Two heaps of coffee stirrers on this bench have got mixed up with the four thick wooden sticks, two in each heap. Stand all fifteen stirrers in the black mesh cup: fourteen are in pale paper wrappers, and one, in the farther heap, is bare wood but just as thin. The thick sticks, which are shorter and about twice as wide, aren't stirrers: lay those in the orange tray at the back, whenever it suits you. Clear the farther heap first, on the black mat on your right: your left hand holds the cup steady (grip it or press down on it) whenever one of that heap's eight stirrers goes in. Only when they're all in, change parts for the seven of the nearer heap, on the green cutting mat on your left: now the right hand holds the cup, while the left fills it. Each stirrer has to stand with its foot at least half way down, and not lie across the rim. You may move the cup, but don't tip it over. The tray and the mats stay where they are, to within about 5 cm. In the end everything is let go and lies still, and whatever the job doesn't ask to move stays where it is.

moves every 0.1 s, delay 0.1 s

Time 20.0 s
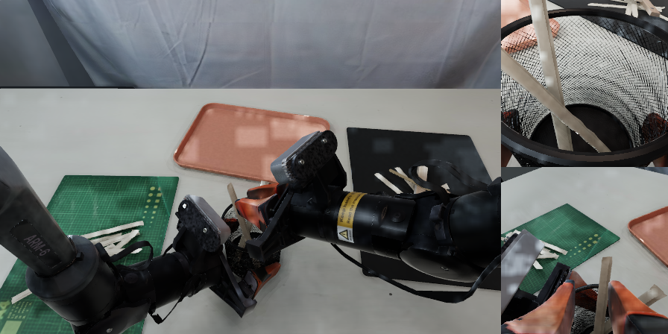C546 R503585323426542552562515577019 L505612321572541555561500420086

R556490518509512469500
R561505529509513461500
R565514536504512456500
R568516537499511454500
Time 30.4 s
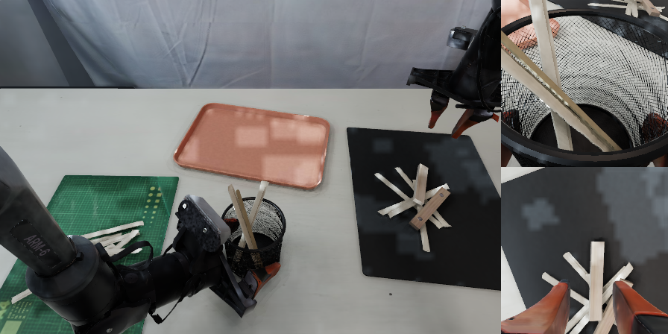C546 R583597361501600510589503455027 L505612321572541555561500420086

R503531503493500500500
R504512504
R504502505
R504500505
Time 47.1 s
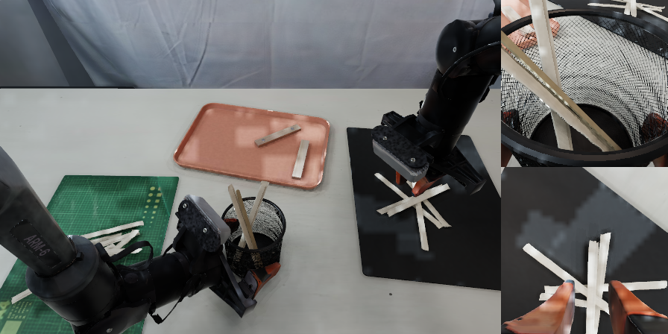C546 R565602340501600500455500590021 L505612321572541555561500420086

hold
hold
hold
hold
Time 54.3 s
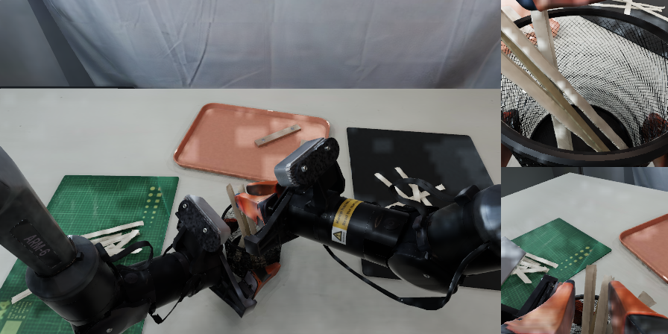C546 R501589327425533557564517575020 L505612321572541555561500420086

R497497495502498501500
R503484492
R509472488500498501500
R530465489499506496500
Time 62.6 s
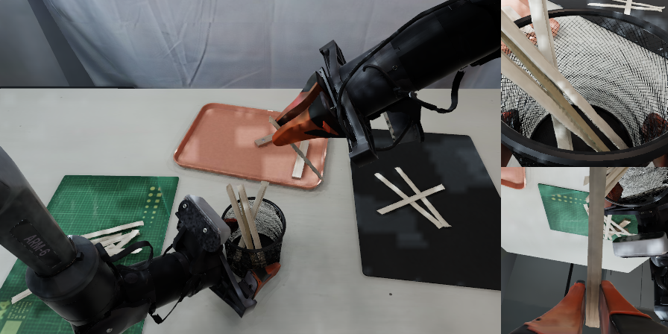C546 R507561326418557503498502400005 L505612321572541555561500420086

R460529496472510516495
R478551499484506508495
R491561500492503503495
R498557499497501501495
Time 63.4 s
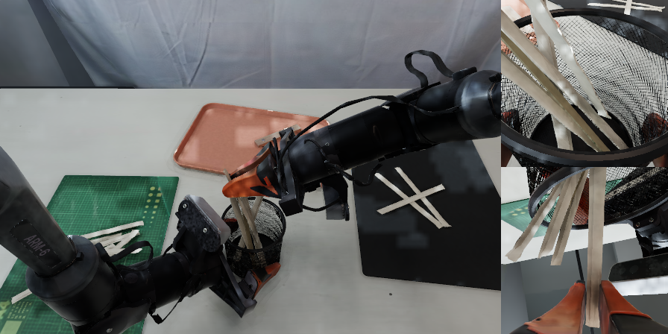C546 R497587325411545498492478403005 L505612321572541555561500420086

R501516497499501499517
R500508497499501499512
R500506497
R500506497
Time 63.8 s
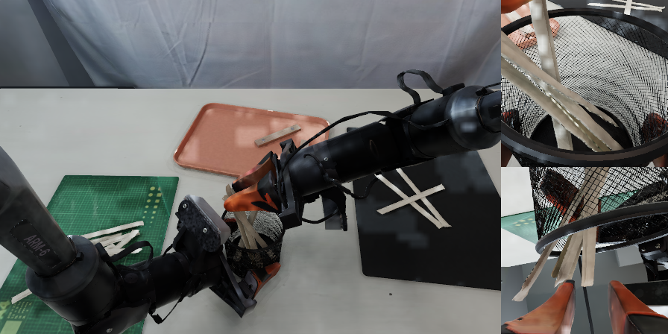C546 R497589325411545499491480402020 L505612321572541555561500420086

R500505496
R507490496
R514474496498500500500
R538471504504499493500
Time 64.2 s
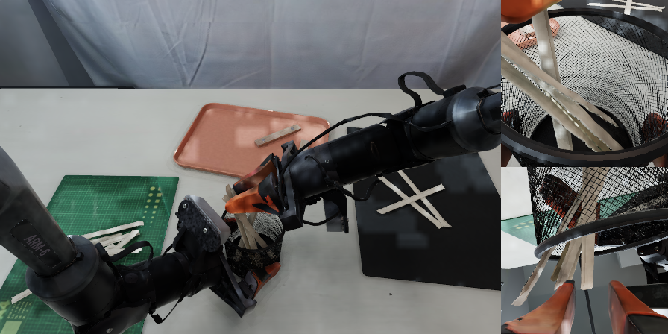C546 R499588324411546499490479403020 L505612321572541555561500420086

R559475511509497486500
R574494520514495478500
R580510523516493473500
R581520525516490470500
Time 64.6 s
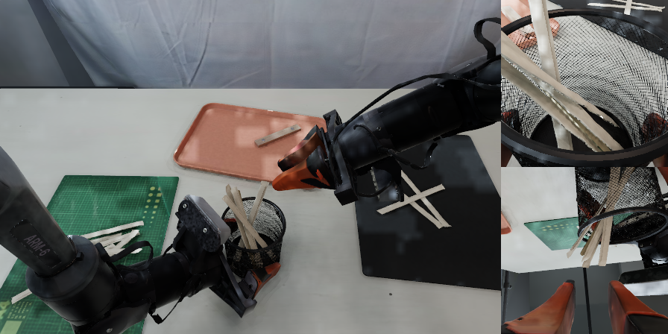C546 R520584330421561503490493401020 L505612321572541555561500420086

R583523525515489468500
R583524526513486467500
R583525526510485466500
R584525526507483466500
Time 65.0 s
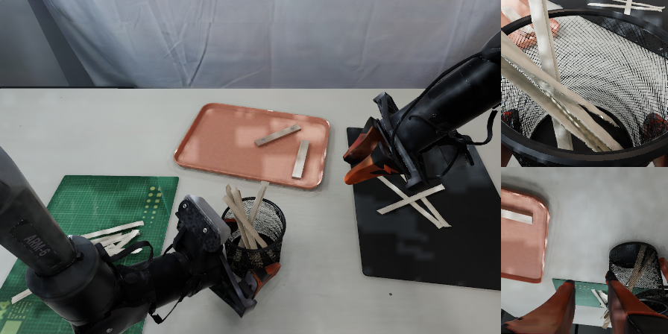C546 R546591339446584506504510401020 L505612321572541555561500420086

R585525526505483465500
R584524526503482465500
R583523525501482465500
R572518522500484470500
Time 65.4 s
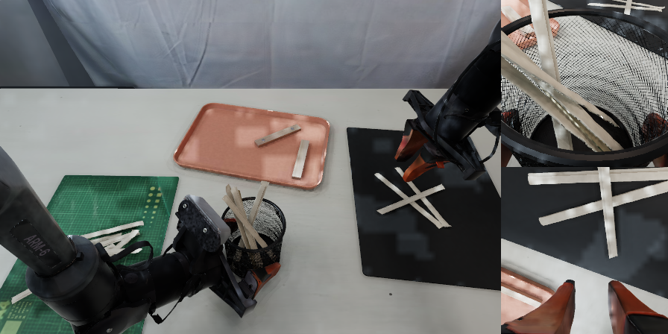C546 R571600348479598502527508404020 L505612321572541555561500420086

R560514518499487476500
R538507511499492485500
R521502506500496492500
R511498503501498496500
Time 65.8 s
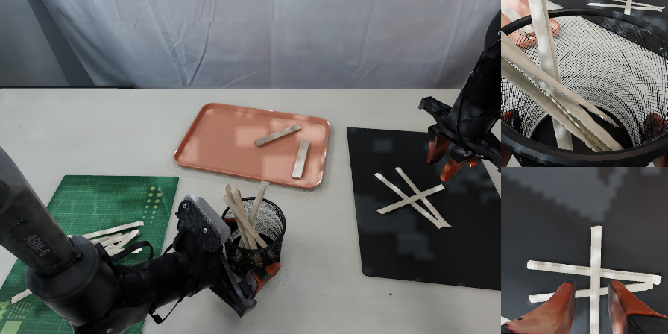C546 R584604351497600499538500407020 L505612321572541555561500420086

R507497503501499497500
R507497503
R507497503
R505498502
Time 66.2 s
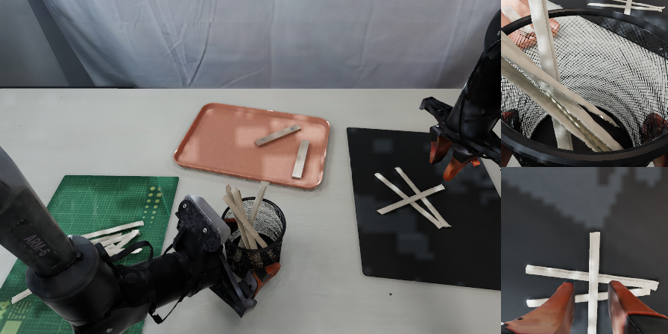C546 R585604352499600500539500408020 L505612321572541555561500420086

R503499501
R502499501
hold
hold
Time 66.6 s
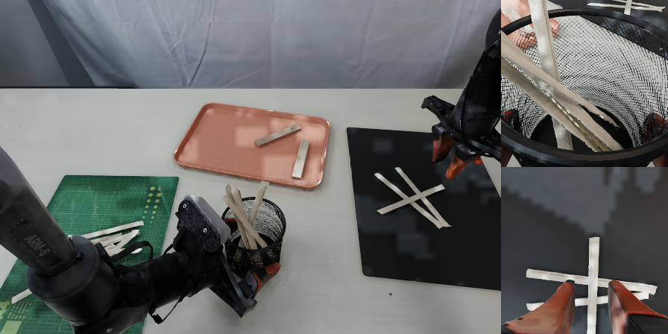C546 R586604352500600500539500408020 L505612321572541555561500420086

hold
hold
R500517499
R500533499
R500542498
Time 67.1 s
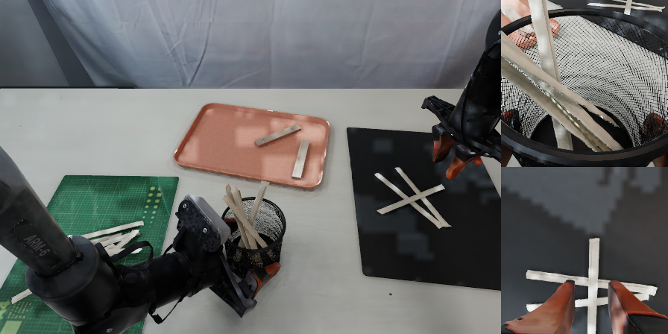C546 R586607352500600500539500408020 L505612321572541555561500420086

R500544499
R496533500501499500500
R493523501
R493515500
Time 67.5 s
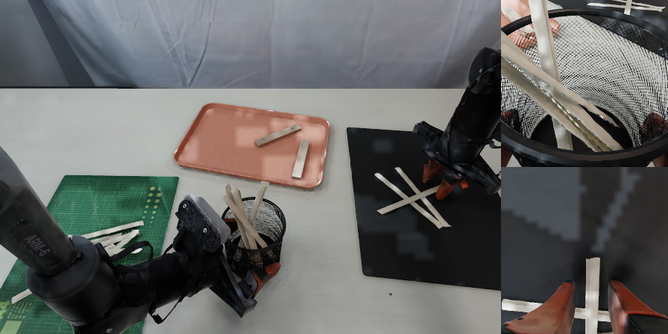C546 R586618352500600500539500408020 L505612321572541555561500420086

R494512499
R495509498500500501479
R496508498500500501479
R497507500500500501491
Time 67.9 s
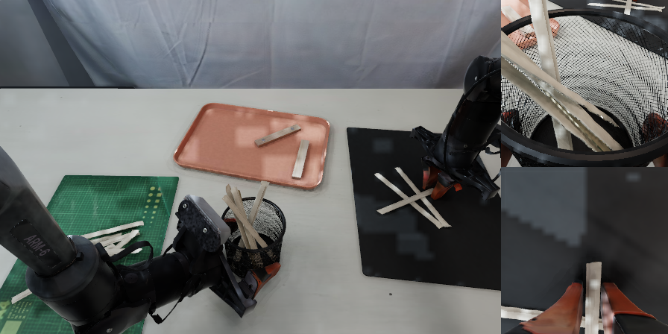C546 R586620351500600500539500408005 L505612321572541555561500420086

R498507500500500501495
R499505500500500501495
R500504500500500501495
R499500500
R499495500
R498484499501500494495
R496474499502500488495
R493458497506500478495
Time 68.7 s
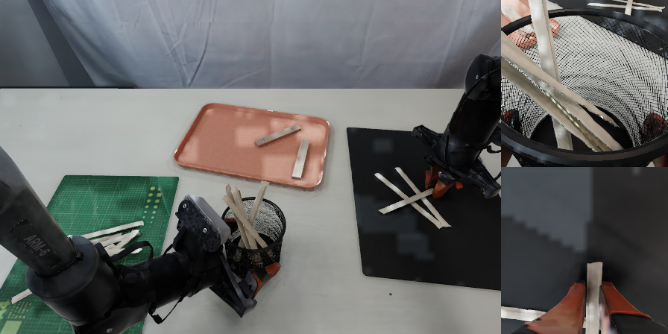C546 R587617352505600501540499408005 L505612321572541555561500420086

R490447495510500472495
R490444494514501470495
R492446493516501472495
R496465494512501481495
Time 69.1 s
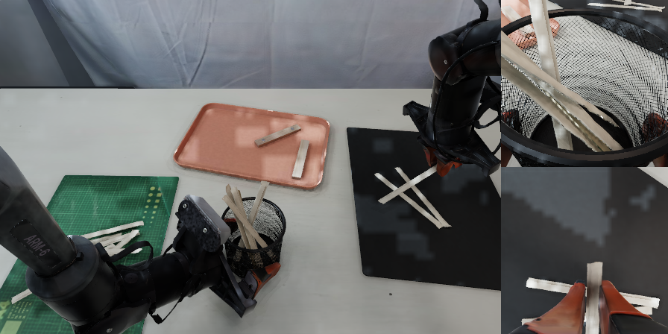C546 R583599352536592515541499409005 L505612321572541555561500420086

R500483495506502490495
R502496495501501496495
R501500495
R500500495
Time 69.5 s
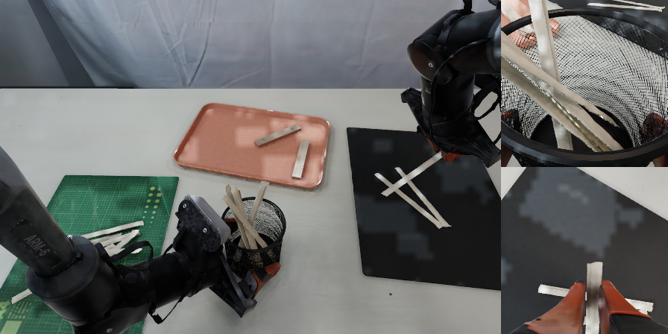C546 R583595352543588520541501409005 L505612321572541555561500420086

R500500495
R500500496
R499499498
hold
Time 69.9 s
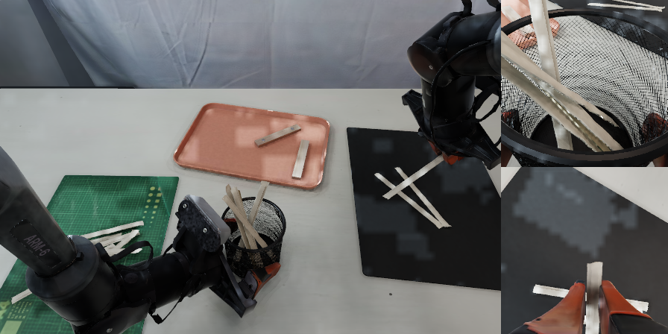C546 R583595351544588519540500408005 L505612321572541555561500420086

hold
hold
hold
hold
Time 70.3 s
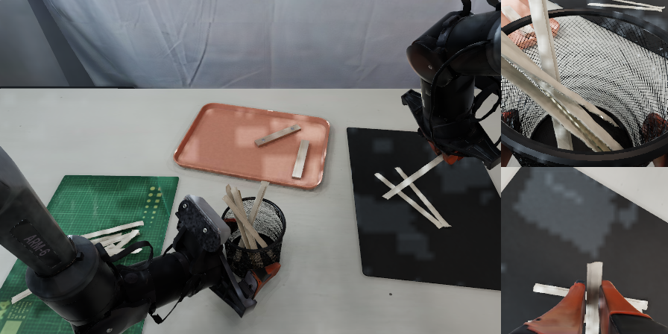C546 R583595351544588519541500409005 L505612321572541555561500420086

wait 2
R485493496505489501495
R470485492509477501495
R452477489514463502495
R440471490518454503495
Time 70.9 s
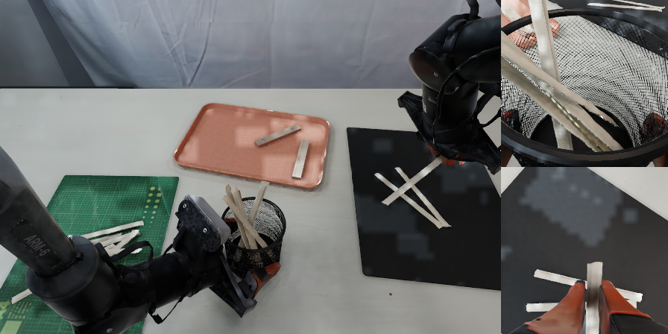C546 R576591347539586532556506417005 L505612321572541555561500420086

R434469489521451503495
R431467487522450503495
R428466486524450503495
R427465485524451503495
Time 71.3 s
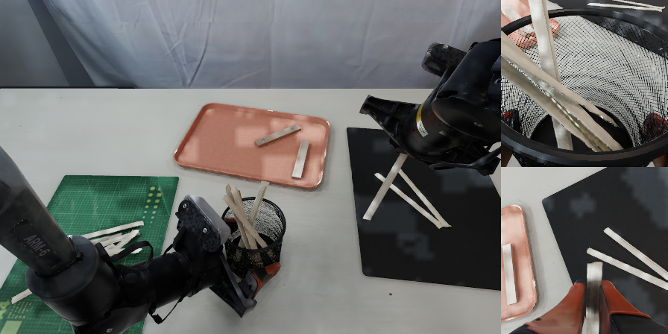C546 R555581341508576565589523461005 L505612321572541555561500420086

R425463483525452503495
R424462482525452503495
R423461480525453503495
R422460478525454503495
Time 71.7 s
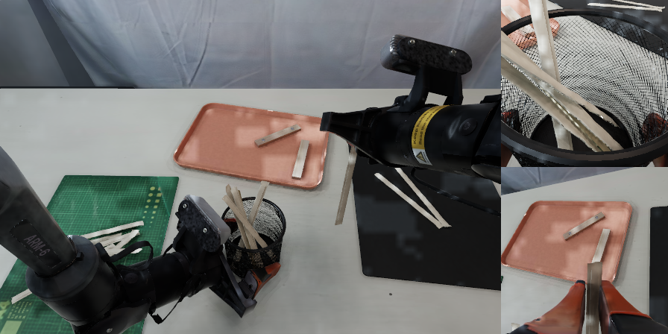C546 R532570336468556576594529517005 L505612321572541555561500420086

R421461476526455504495
R421462474526456504495
R434491478521463504495
R448519484515471504495
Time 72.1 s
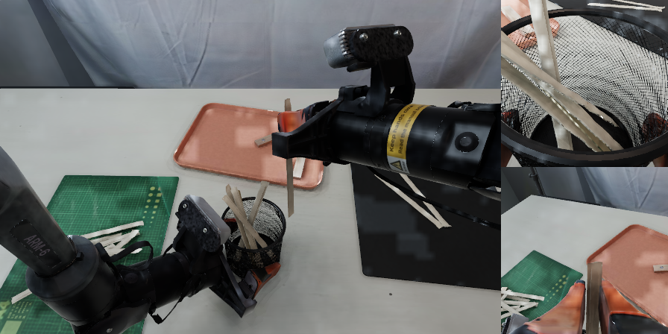C546 R508560329432536564573521565005 L505612321572541555561500420086

R469541492509483504495
R486551497505493504495
R496548500504499503495
R499543501504501503495
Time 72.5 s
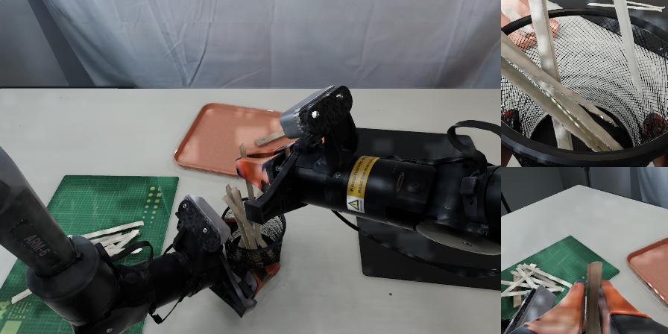C546 R501578325423533555562519576005 L505612321572541555561500420086

R499534502504502502495
R500530501504502502495
R500516503504502502517
R500505503503501502517
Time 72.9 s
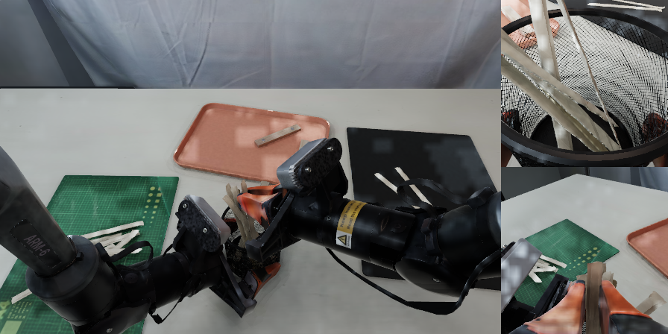C546 R501589324423532555562518576009 L505612321572541555561500420086

R506485500502501502512
R511470495
R532470503501508493500
R550478513500515483500
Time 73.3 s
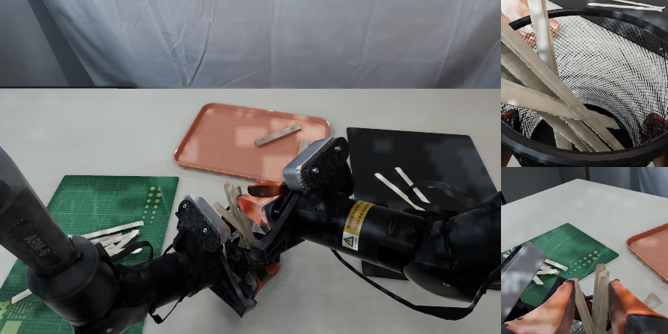C546 R504582323424531557563515576020 L505612321572541555561500420086

R564500528496521473500
R569516537491524468500
R570523543486524467500
R570523543482523467500
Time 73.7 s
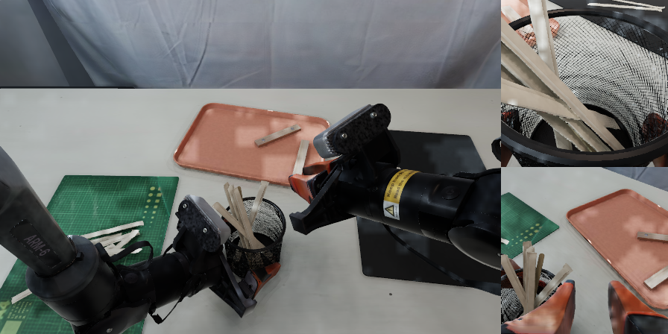C546 R526585333454557568581496558020 L505612321572541555561500420086

R571523543476522472500
R570527541470520474500
R567529538465518482500
R566529537462518487500
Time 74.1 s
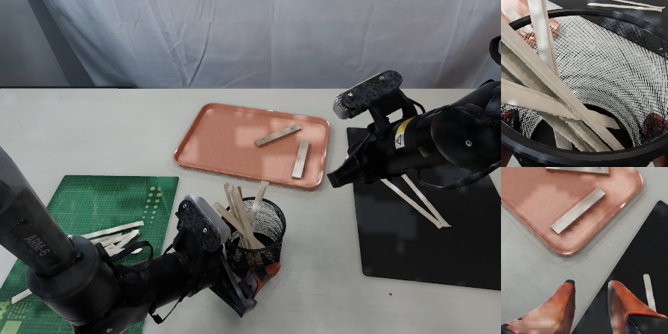C546 R549593347493585553590483540020 L505612321572541555561500420086

R565528536462515493500
R563527534463513499500
R551522527470509503500
R539518521477506506500
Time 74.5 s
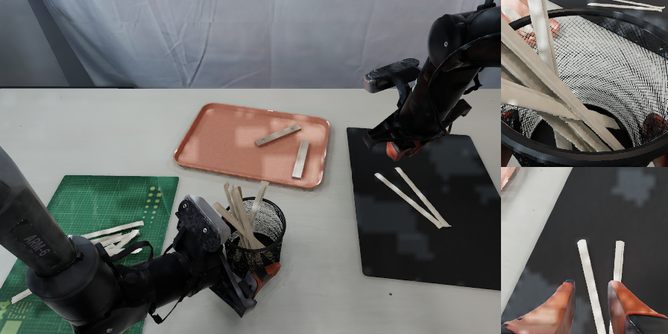C546 R571601358505599514595491529020 L505612321572541555561500420086

R520511512487503505500
R507506506494501504500
R500503503499500503500
R498501504
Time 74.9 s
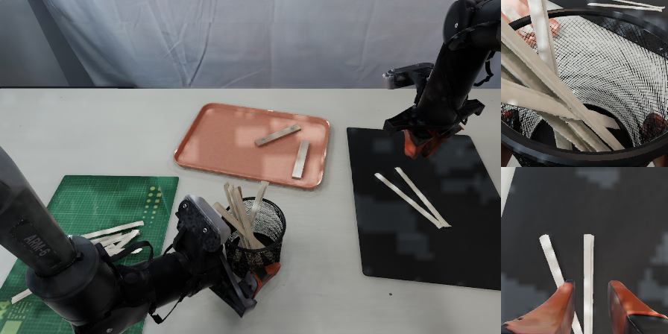C546 R577604361502600503596497527020 L505612321572541555561500420086

R498501505
R499501505
R499501504
R500501503
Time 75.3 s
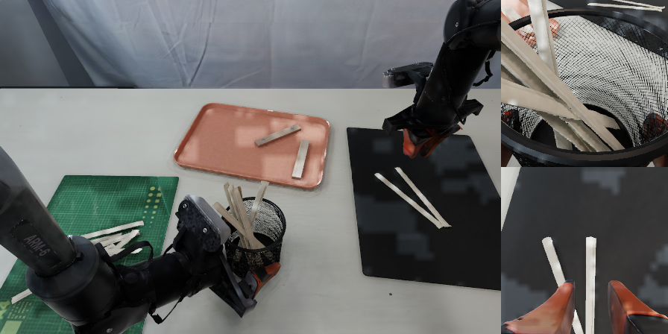C546 R576604361501600503596499527020 L505612321572541555561500420086

hold
hold
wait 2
R500516501498499500500
R500532502497499500500
